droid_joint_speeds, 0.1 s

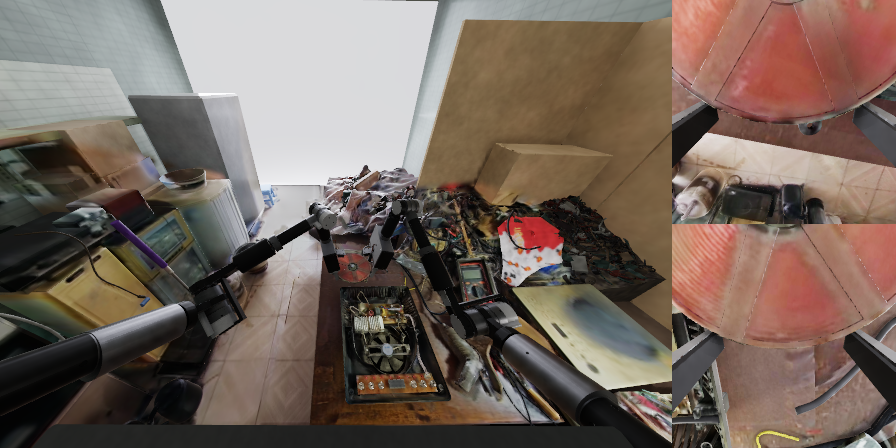R joints 151 -93 -104 -57 24 114 -68, 659 -147 91, 0 19 -98, 100 -3 0, 73. L joints -140 -104 144 -65 -38 95 20, 646 2 91, 4 -19 -98, -98 -19 0, 81. Torso joints 550. Base. Camera 137 1 691, 81 0 -59, 0 -100 1

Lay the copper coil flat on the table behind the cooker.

[0.42, -0.19, 0.03, 0.92, -0.11, -0.47, 0.01, 0.11, -0.33, -0.05, -0.18, 0.80, -0.14, -0.30, 0.67, 0.03, 0.000, 0.000, 0.000, 0.00]
